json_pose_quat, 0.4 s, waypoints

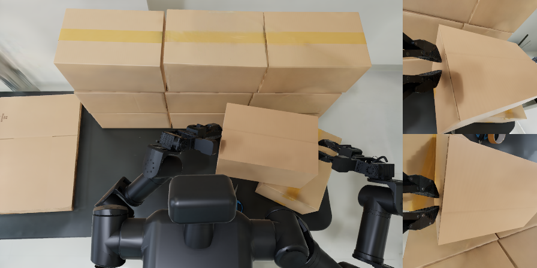R 339 -461 380, 53 43 -73, 84 -13 53, 18. L 397 -83 374, 37 -66 -65, -82 11 -57, 18. Camera -10 5 1444, 35 -2 -94, 0 -100 2
{"right": {"position": [0.339, -0.461, 0.380], "rotation": [0.039, 0.659, 0.657, 0.363], "gripper": 0.018}, "left": {"position": [0.397, -0.083, 0.374], "rotation": [0.046, 0.524, -0.743, 0.414], "gripper": 0.018}}

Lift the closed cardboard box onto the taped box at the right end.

{"right": {"position": [0.333, -0.477, 0.384], "rotation": [0.049, 0.662, 0.655, 0.360]}, "left": {"position": [0.394, -0.116, 0.378], "rotation": [0.064, 0.503, -0.750, 0.424]}}
